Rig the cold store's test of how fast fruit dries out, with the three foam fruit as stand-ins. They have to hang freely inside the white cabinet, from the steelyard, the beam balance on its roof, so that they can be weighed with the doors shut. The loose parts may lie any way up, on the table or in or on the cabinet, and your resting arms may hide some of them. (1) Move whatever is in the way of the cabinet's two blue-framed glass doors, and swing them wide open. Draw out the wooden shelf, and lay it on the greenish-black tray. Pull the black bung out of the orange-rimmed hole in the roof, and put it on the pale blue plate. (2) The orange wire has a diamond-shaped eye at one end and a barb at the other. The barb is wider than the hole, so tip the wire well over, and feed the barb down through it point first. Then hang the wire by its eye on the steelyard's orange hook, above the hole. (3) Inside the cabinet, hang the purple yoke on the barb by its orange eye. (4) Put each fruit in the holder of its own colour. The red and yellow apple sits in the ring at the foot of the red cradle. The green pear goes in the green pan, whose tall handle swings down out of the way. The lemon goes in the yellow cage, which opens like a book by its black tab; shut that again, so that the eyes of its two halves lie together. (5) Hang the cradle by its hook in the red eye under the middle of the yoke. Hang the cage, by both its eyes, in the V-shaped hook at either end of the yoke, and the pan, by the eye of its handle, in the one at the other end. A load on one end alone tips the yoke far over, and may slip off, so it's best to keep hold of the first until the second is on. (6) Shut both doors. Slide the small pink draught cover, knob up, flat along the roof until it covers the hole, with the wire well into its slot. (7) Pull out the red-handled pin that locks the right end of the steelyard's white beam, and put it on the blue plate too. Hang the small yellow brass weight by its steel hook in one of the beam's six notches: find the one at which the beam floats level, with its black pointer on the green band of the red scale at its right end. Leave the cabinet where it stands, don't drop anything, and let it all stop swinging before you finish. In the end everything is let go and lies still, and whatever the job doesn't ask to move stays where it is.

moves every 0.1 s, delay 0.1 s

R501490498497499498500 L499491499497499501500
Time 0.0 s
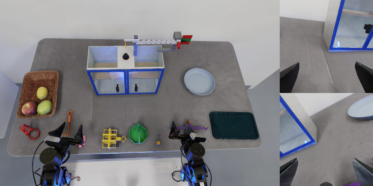C565 R569725312485526595588548500085 L435718307521522595597481483086

R501481497495498496500 L498483497494499502500
R502464494492497492500 L495471495490498504500
R502457493490497490500 L494467493486498505500
R504450491486496488500 L493461492483497507500
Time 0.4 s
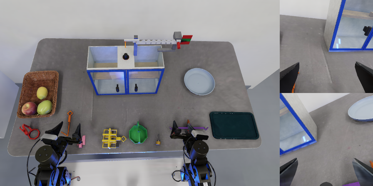C565 R569716311485535593591542499085 L434709305519530593597482486086

R505449489484496487500 L492459490481496508500
R505444487482495486500 L492455489479496508500
R505444486481495485500 L491454488477496508500
R506448486482496485500 L491458488478496508500
